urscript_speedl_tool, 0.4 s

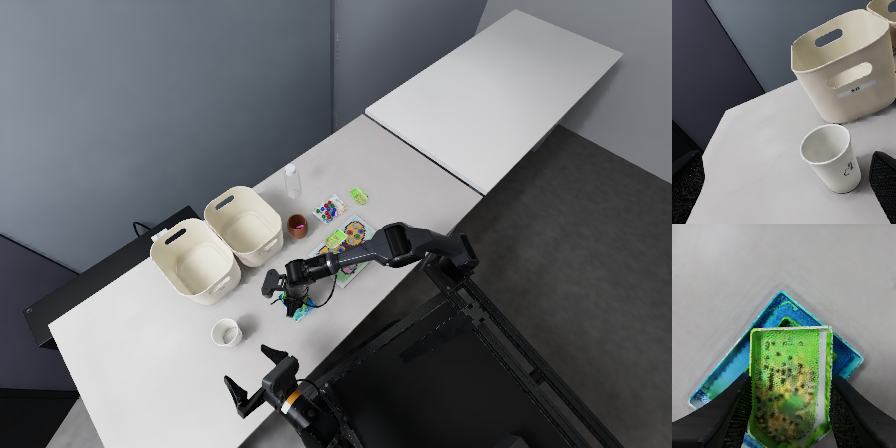R -119 935 286, -16 99 4, 20 0 98, 47. L -196 774 71, -80 18 56, 57 48 66, 100. Camera 972, 1 86 50, 100 -1 0

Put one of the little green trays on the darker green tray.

speedl(in_tool([0.002, -0.001, 0.002, 0.00, 0.00, 0.00]), a=5) # right
rq_move(151) # right
speedl(in_tool([0.000, 0.000, 0.000, 0.00, 0.00, 0.00]), a=5) # left
rq_move(0) # left
